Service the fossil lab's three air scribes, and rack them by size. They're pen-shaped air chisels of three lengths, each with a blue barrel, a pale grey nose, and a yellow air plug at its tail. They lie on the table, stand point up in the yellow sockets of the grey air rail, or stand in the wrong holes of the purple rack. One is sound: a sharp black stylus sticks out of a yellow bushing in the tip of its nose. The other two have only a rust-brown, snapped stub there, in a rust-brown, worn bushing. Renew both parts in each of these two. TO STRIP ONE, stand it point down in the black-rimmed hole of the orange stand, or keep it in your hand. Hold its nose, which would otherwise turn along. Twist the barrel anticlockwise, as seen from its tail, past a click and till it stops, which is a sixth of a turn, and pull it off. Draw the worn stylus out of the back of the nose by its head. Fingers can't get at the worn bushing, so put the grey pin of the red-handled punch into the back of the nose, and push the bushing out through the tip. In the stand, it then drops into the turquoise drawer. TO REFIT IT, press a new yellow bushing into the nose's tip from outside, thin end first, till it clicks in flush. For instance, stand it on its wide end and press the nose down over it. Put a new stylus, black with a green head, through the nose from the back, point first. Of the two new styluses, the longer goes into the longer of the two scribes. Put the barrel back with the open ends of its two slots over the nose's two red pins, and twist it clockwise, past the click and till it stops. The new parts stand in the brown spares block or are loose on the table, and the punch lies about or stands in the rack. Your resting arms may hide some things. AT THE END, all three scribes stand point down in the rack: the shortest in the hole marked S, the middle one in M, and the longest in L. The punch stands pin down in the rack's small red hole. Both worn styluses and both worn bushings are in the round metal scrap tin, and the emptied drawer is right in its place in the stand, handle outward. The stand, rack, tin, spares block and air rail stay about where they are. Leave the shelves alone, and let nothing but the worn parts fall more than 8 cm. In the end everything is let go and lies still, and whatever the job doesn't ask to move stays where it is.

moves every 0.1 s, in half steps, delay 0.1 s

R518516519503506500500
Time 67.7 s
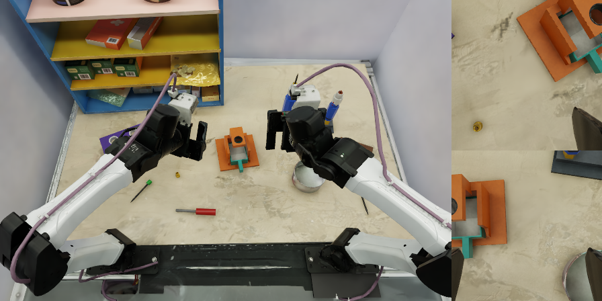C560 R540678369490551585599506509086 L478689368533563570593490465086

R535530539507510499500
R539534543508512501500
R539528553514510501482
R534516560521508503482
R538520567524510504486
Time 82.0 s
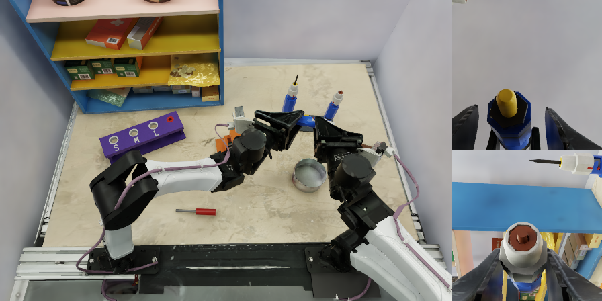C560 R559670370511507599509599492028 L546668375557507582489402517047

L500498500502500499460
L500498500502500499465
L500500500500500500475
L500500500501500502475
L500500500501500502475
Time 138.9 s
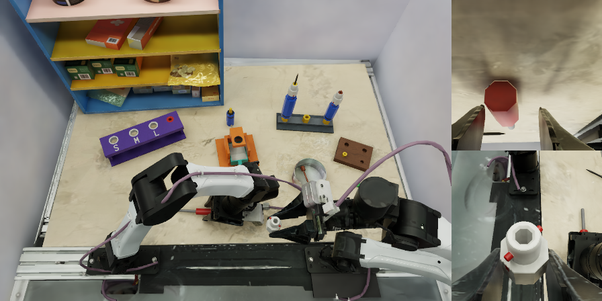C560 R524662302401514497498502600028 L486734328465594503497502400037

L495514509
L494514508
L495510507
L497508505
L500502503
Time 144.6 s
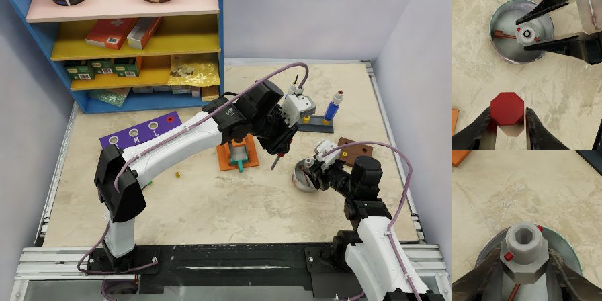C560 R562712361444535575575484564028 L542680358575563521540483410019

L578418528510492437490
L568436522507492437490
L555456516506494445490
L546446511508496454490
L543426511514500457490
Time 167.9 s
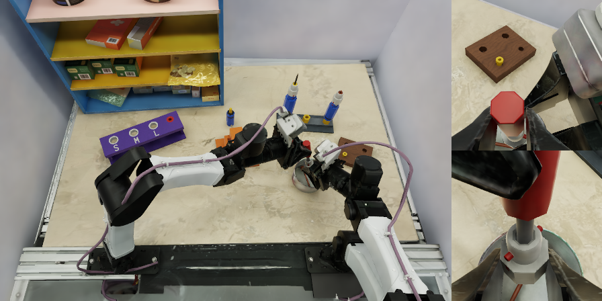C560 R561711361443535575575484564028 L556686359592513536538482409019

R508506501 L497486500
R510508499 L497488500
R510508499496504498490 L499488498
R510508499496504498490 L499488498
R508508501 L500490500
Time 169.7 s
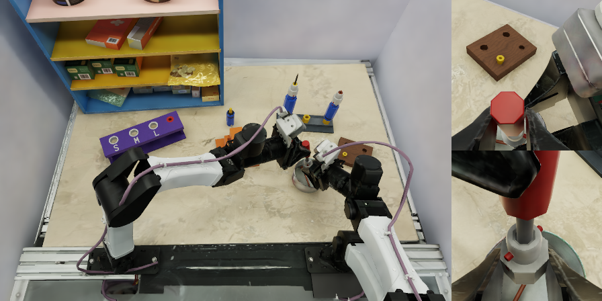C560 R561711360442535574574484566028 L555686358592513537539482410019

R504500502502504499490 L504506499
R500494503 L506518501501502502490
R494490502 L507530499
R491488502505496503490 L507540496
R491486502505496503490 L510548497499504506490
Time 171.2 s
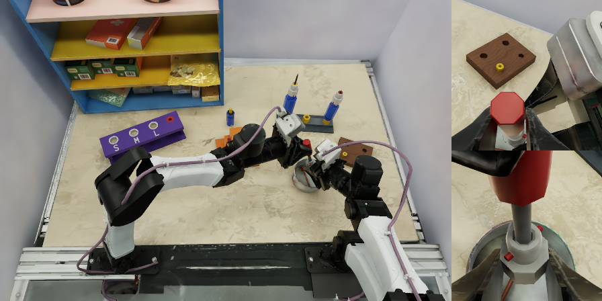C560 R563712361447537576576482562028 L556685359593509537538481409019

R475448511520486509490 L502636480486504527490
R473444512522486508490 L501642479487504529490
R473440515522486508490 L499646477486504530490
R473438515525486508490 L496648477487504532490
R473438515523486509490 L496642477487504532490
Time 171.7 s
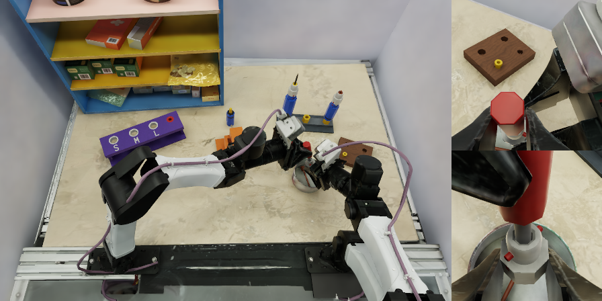C560 R563712361446537576576482563028 L557688359593510536537480409019

R474436516525486508490 L495646475486504533490
R474436516525486508490 L495644475486504533490
R474436516525486508490 L495642475486504533490
R474436516525486508490 L494642477486504533490
R474436516525486508490 L492642475486504533490
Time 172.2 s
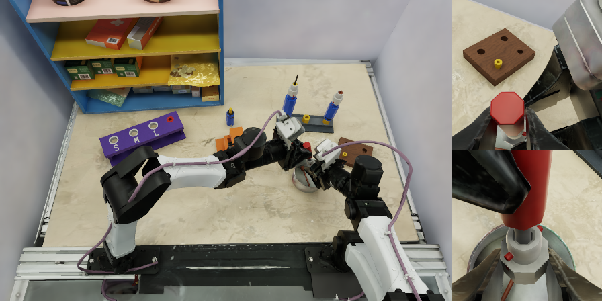C560 R563712361446537576576482562028 L557689359593509536537480409019

R474436516525486508490 L492642475486504533490
R474436516525486508490 L492642475486504533490
R474432516525486508490 L492648475484504537490
R481436518525490505490 L492628478486504533490
R487436522527492504490 L490610482486504530490
R485434523527494504490 L489610483486504530490
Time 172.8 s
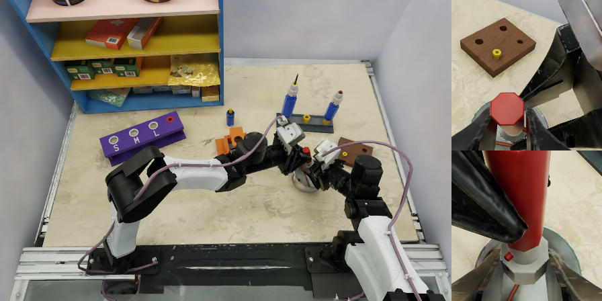C560 R562712361444536574575483564028 L558694358593511536537481409019

R487436522527494504490 L489610483486504530490
R487436522527494504490 L489610483486504530490
R488436523527494504490 L489610483486504530490
R490444519522494505490 L490596488488504526490
R492456515519496505490 L489582493488502523490
R493470511514496504490 L492570494491502520490
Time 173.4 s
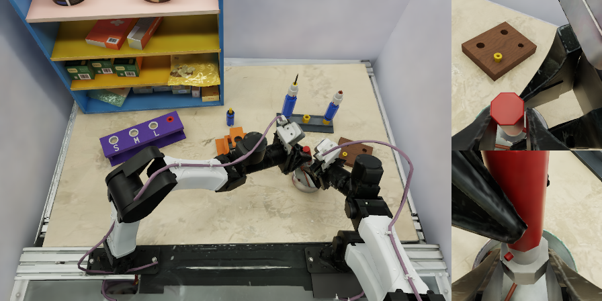C560 R562711361444536575575482564028 L558693358593510536538481409019

R495478507509498505490 L493558495491502518490
R495486504507498505490 L496548498493502516490
R497492503505500503490 L496538501495502512490
R496496501504500505490 L496530501496502511490
R496496501 L497530503496502511490
R497500500501500504490 L497526503496502511490
R499504498 L498520504498500510490
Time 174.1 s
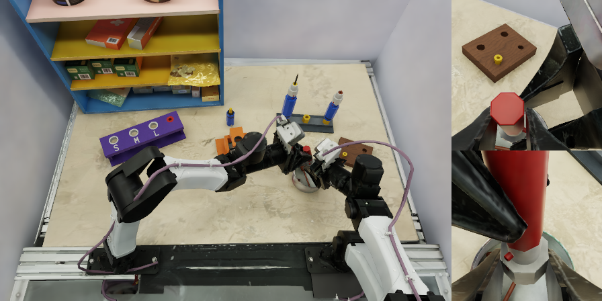C560 R562710361445535575575481564028 L558692358593509536538482409019

R497508497498500504490 L498516504498500507490
R499510496495500504490 L499510506498500507490
R498514494495500504490 L501504507499500506490
R499514496495502504490 L501504507
R498514494495500504490 L501504507
R498514494495500504490 L501504507
R499514496 L501504507
R498514494 L499504506
R498514494495500504490 L498504504
R496516493 L498506504
R496516493 L498504504
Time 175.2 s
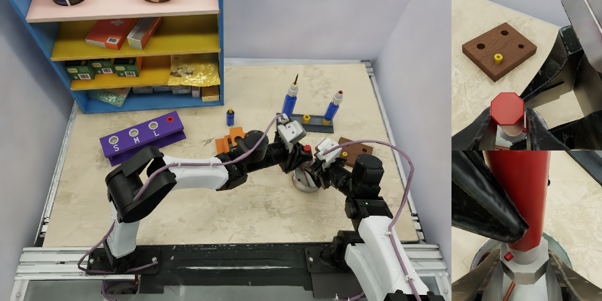C560 R562710362445535576576482563028 L558692359593511536538481409019

R496516493 L497504503
R496516493 L497506503
R495516491 L497506503
R495516491 L497506503
R496514493 L497504503
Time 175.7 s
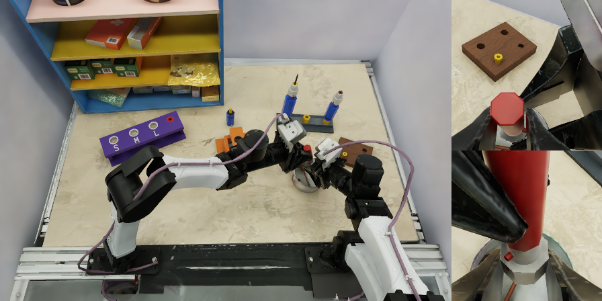C560 R562710362445534576576483563028 L558692359593511536537482409019

R498512494 L497502503
R499510496
R499508496 L498500504
R499508496 L498498504
R502508496 L498498504
R502508496
R502508496
R499508496
R499508496
R499506496
R499506496 L500496503
R500504497 L500496503
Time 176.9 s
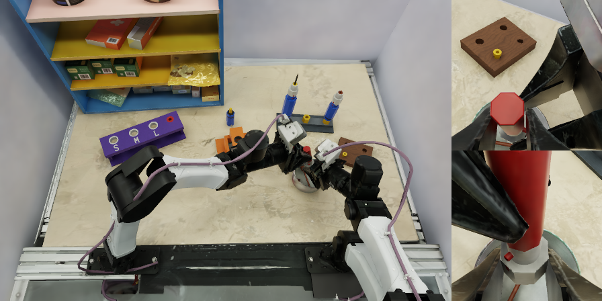C560 R562711361444535575575484563028 L558693358593513535537482409019

R500504497 L500496503
R502510496494500499490 L501486504502498496490
R504516492492502499490 L502476506505498493490
R504524489489502499490 L504466507505500491490
R504528486487502497490 L506456510507500489490
R504528486487502497490 L503448510507500489490
R504528486486504499490 L501440507507500489490
R504528486486504499490 L499430508507500489490
R505528488487504500490 L496420508507500489490
R507526489489506499490 L495412509507500489490
R509526489489506499490 L493404511507500486490
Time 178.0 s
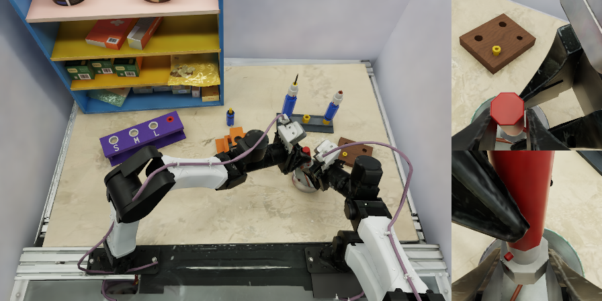C560 R561712360443535574574484565028 L557694358593514535537481409019

R510524494489508496490 L493394514508498485490
R515522496491510495490 L493384516510498484490
R516522497492510494490 L491376518510498481490
R517520499492510494490 L491366520513498478490
R518518500493510495490 L491356520514496476490
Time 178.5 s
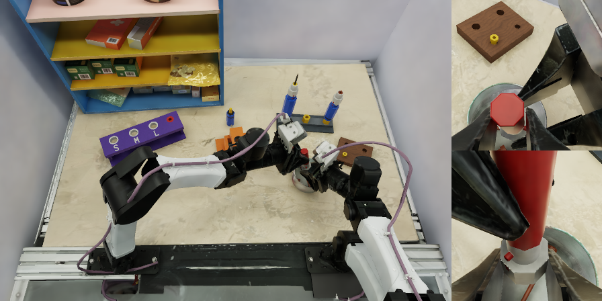C560 R560713359441536572574487567028 L556693357592519533537481409019

R513510503496506495490 L491362520513496478490
L496384517513496481490
R496492501503498500490 L494404515510498487490
R490482503508494504490 L493418514507498489490
R488474507511492504490 L492422512506498492490
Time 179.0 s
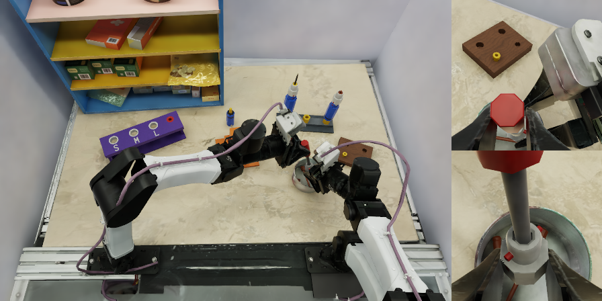C560 R563716359447541574577486562028 L555685358593515534536481409019

R486470509512492505490 L488422510505498493490
R486466512514492504490 L488424510505498493490
R489466512514494504490 L489426509505498493490
R490468513513494503490 L493432511506498492490
R489466512514494504490 L498432510507498489490
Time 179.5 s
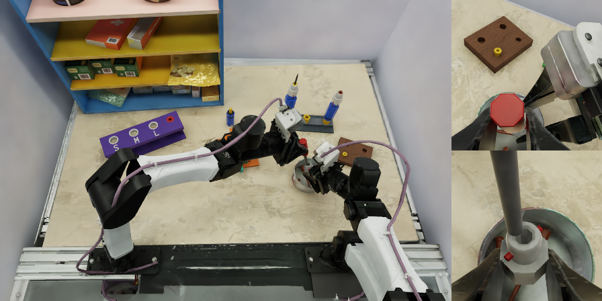C560 R563716359447541574577487563028 L553683358592519534537480409019

R487466513514492504490 L504428507510500487490
R486466512514492504490 L505426506511500485490
R486466512514492504490 L505424506512500483490
R486468509511492504490 L504434505511500485490
R488472507511492504490 L501456504507500489490
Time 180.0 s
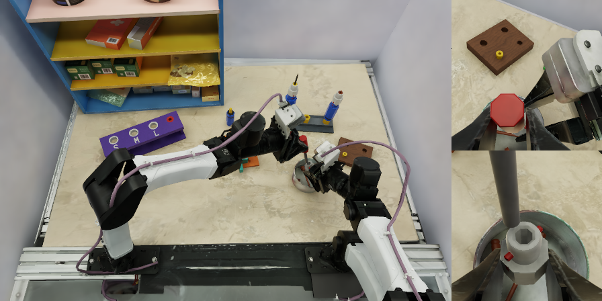C560 R563715360447539575577485562028 L553679359592518534537480409019

R490478503508494504490 L503478503505500493490
R493480504505496503490 L503498503
R495486504 L503506500
R498492504 L503508500
R500496503 L502512499
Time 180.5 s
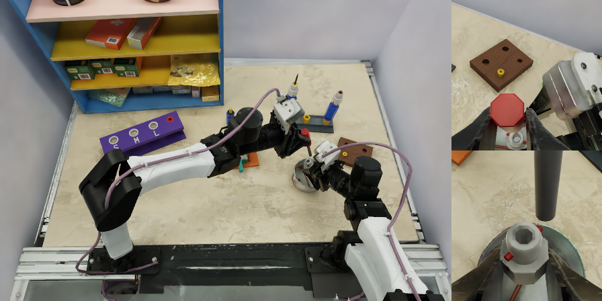C560 R561712361444535575575484564028 L553673360593512535537481409019

L502514499
R502504499 L502514499
R502504499 L502516499
R502504499 L502516499
R502504499 L502516499
R502504499 L502516499
R502504499 L500516500
L500516500
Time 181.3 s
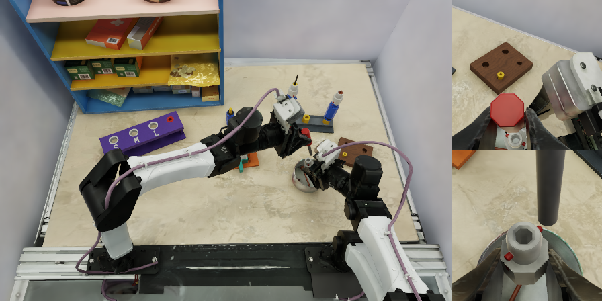C560 R561711361444535575575484564028 L553673360593511535536482409019

R503504500 L500516500
R503502500 L500516500
R503502500 L500514500
L500512500
L500506500
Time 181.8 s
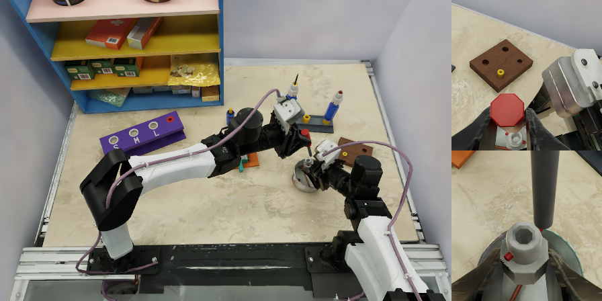C560 R561712361444535575575484564028 L553674360593512535536481409019

hold
hold
hold
L495500494493500511490
L489500491488498520490
L470506486480496532490
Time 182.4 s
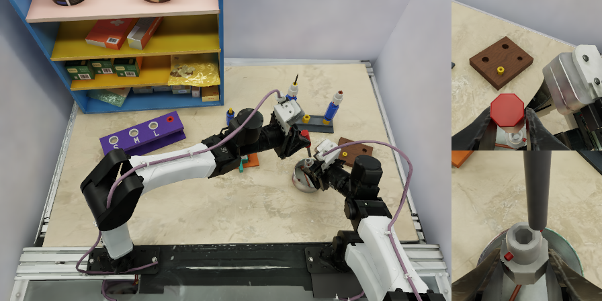C560 R562712361444536575575484564028 L553676359593515534537481409019

L452496486477494538490
L426496481476492540490
L408498470475492542490
L419488474483492533490
L415488477485492528490
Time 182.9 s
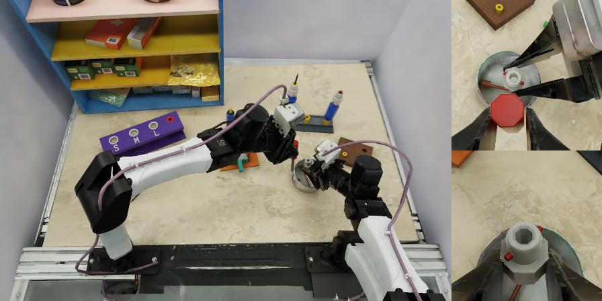C560 R562712361444536575575484564028 L545682355586541531542477413019

L414494478485492528490
L413500476486492527490
L406504474486492530490
L403510471484492531490
L403520471484494531490
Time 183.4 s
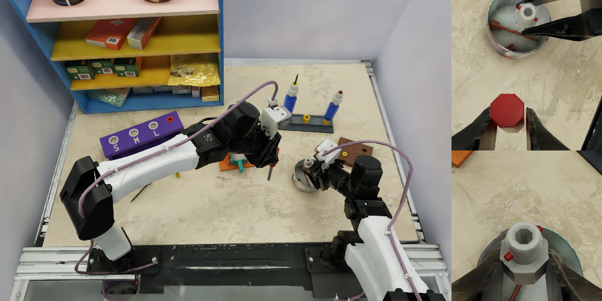C560 R562712361444536575575484564028 L532685352577558528549476416019

L398530471483494533490
L393538469483494535490
L392542465481494537490
L394542463480496535490
L392544465480496535490
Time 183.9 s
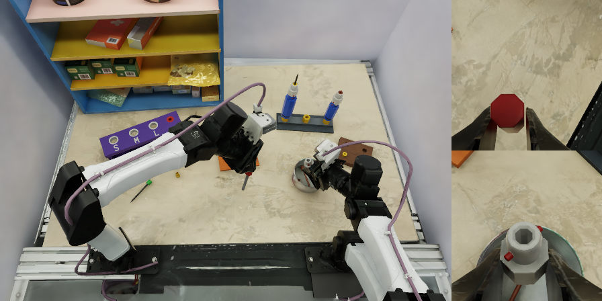C560 R562712361444536575575484564028 L518692348564573523556477420019

L390544464480496535490
L416528468486498527490
L418528467485498526490
L417528465486498527490
L401538465482496531490
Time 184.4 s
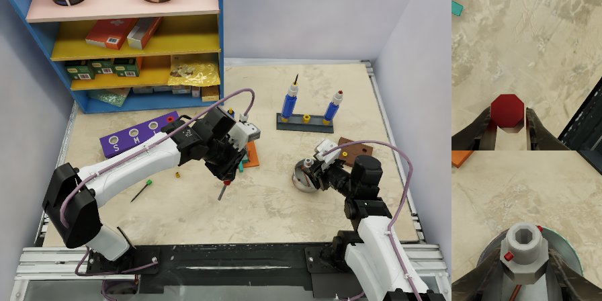C560 R562712361444536575575484564028 L505700345551584517561478424019

L392542465480496535490
L392544465480496538490
L397542464481498537490
L398544462480498538490
L396548462478498539490
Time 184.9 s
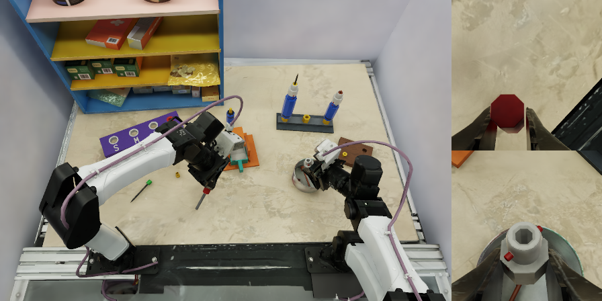C560 R562712361444536575575484564028 L490709342536593509566481427019

L404542466480496538490
L404548466475496542490
L401554465472496547490
L416546468474498540490
L419544469472498544490
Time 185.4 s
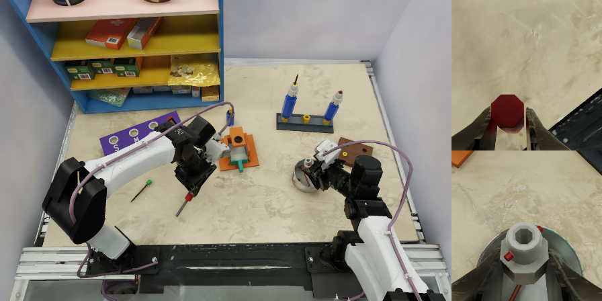C560 R562712361444536575575484564028 L478718340519598500571486431019

L424540472472498547490
L427540475468496553490
L428536479465496555490
L443518485466496557490
L455504490470496554490
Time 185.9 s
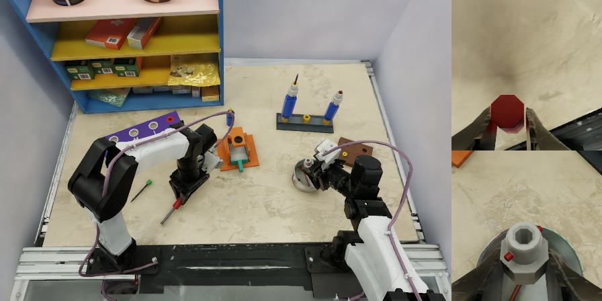C560 R562712361444536575575484564028 L469730339495599484575493434019

L464496488474496547490
L466492481478494542490
L468490477483494533490
L474490478486496524490
L478490480490498519490
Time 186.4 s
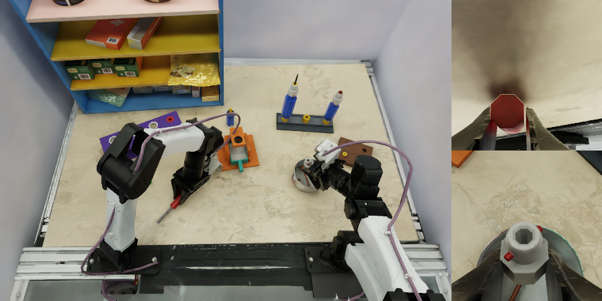C560 R562712361444536575575484564028 L467735340479594473577499436019

L479490481491498518490
L480488483491498518490
L482492481493498516490
L483496483492498515490
L484500484493498514490
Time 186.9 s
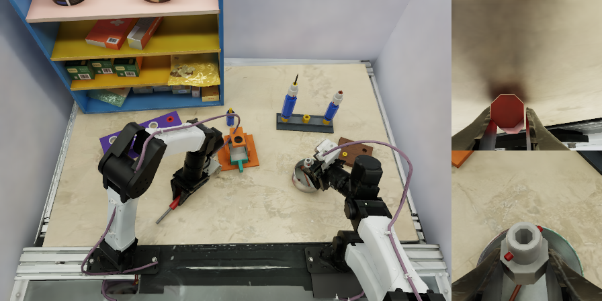C560 R562712361444536575575484564028 L466735339477593472577500436019

L484502484493500514490
L484506484493500514490
L484510484493500514490
L484508484493498514490
L486508486495498512490
L486508486495500512490
L487508487495500512490
L487508487495500512490
L487508487495498512490
L487508487496498511490
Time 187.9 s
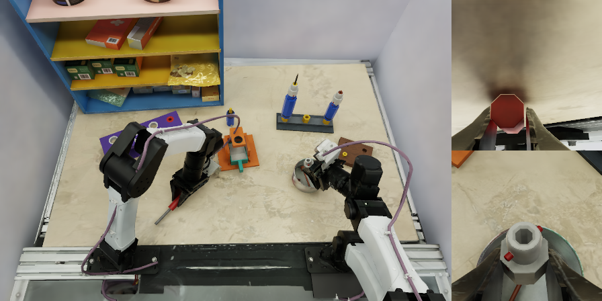C560 R562712361444536575575484564028 L465735339476593471577500436019

L488506489496500511490
L488508489496500511490
L493506495498498507490
L497504500498498501490
L498504501498498501520
L497504500500498503520
L497504500500498503519
L491498492497500505500
L489498493498500507500
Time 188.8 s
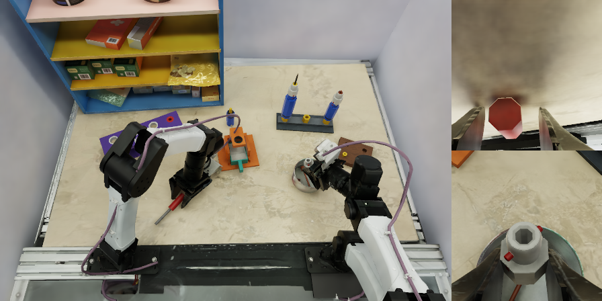C560 R562712361444536575575484564028 L466736339478593471577499436037

L489498493498500507500
L489498493498500507500
R471504496500492503490 L493488498497500505500
R440506493499484506490 L496476501497500505500
R434508493499484506490 L498474504
R425512492498484507490 L501464507
R430516494496488508490 L502454506
R418520493495484509490 L501444504495500507500
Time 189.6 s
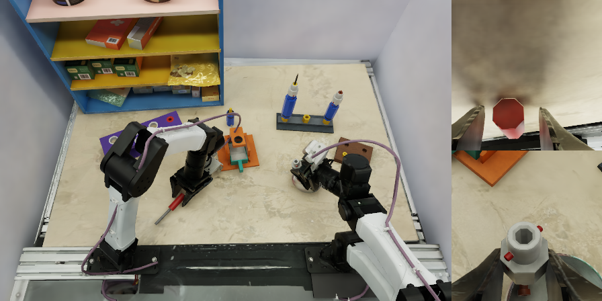C560 R551711360435534567567486573028 L467735341478594473577500436038

R444518495498490507490 L497450497492500506500
R445516496499492508490 L486448493498494504500
R438512497501490510490 L477448491501488502500
R417518491499484511490 L474442491506486498500
R438518492499488508490 L475444489506486498500
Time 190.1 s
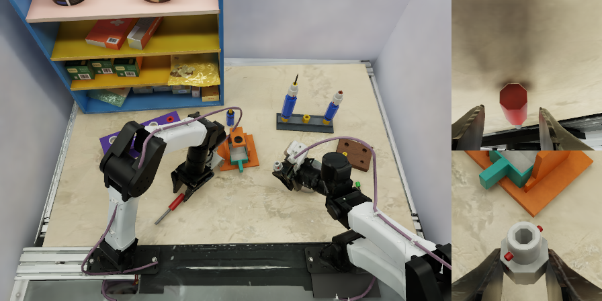C560 R537713358425533558558490581028 L468732343479594474578500437038

R439506496502490512490 L459442488509484495500
R435494500506490513490 L443444488510482494500
R414500494504484515490 L425446485512480493500
R434496495505488512490 L445452494512486493500
R433480507507490515490 L443454498515490493500
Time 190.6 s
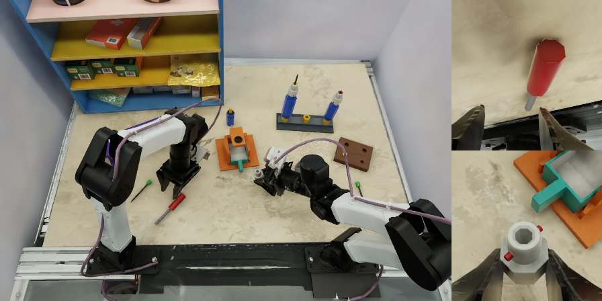C560 R523720355418534546547496588028 L459725343486597478585501447038

R427468512510488518490 L435458497514492491500
R409474506508482519490 L416456490515488490500
R428484501504486515490 L428458492514490491500
R428486495504484515490 L434456495515492490500
R422482494506482516490 L434458495515494490500
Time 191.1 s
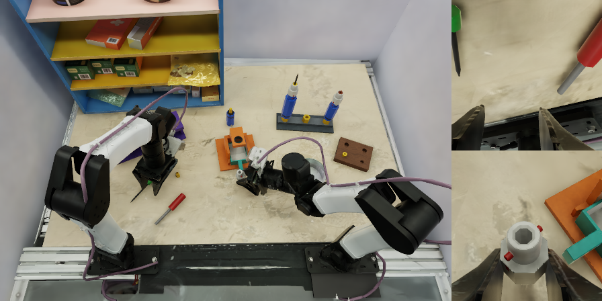C560 R511720355412530538539498592028 L446720344492599487591502458038

R406484493504478517490 L419458490515492487500
R423488489503482516490 L434462490512492490500
R423486486503480516490 L467470488508502491500
R420484486503478516490 L497482487501508494500
R410486486501476517490 L506490482496510495500
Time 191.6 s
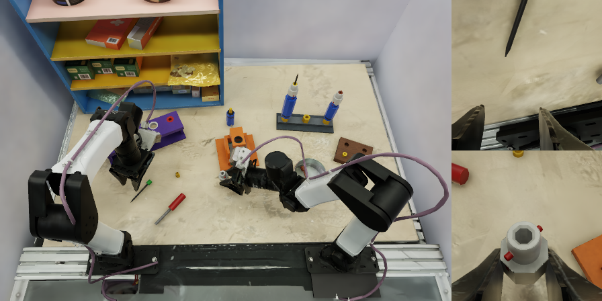C560 R497721355407525528529500596028 L434715346496600497594502465038

R428490485502480514490 L507488481496506495500
R441492482500482513490 L507488481496506495500
R449492483501484510490 L507488481496504495500
R449490485501484510490 L507490484496504495500
R454492486501486510490 L506490485
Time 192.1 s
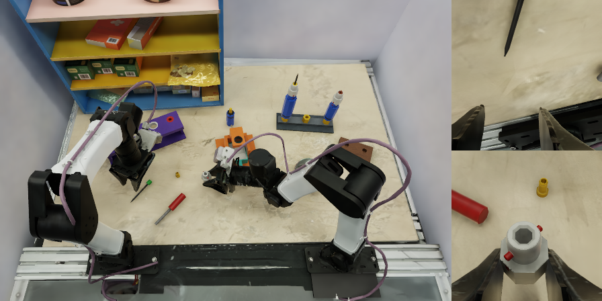C560 R484721354404520518519501598028 L434715345497600496593501463038

R464496485499488508490 L504494489
R472498485498490507490 L502496493
R474496485499490506490 L502500499
R474494485499492506490
R473496486499492506490
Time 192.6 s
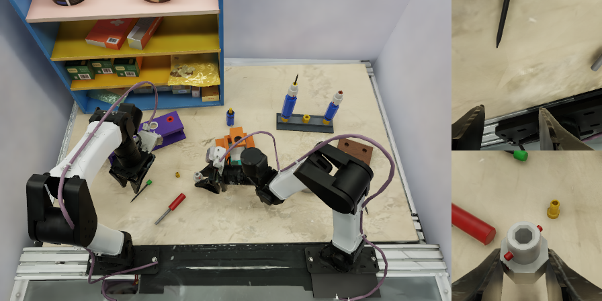C560 R479721354402517513513501599028 L435714343499600495592499462038

R474498485499492506490 L498500504
R481500487498494504490 L498500504
R488498489498494504490 L498500504
R491496489 L498500504
R492496491
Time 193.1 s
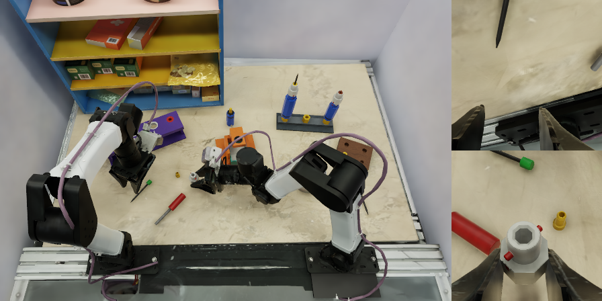C560 R476721353402516510511502599028 L435714343499600495592499462038

R495498491
R495498491
R495498491
R496500493
R499500496
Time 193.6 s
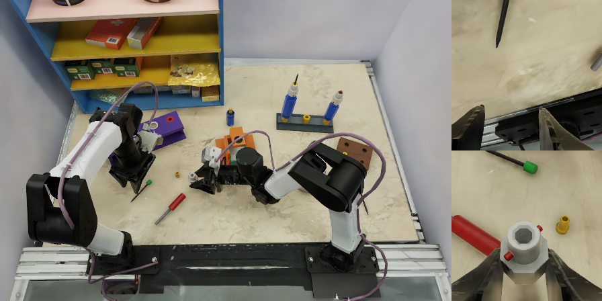C560 R475720353401515509510502600028 L435714343499600495592499462038

hold
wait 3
R490504513
R479506525
R467506535
R465506539500504497490
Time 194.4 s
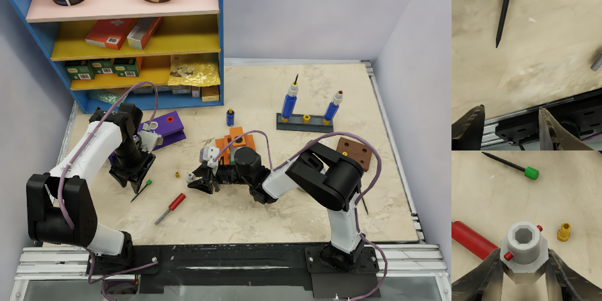C560 R473720354401513508509502600028 L435714343499600495592499462038

R467510538
R468514537498504494490
R470516538498504494490
R474518535498504494490
R480518529498504494490
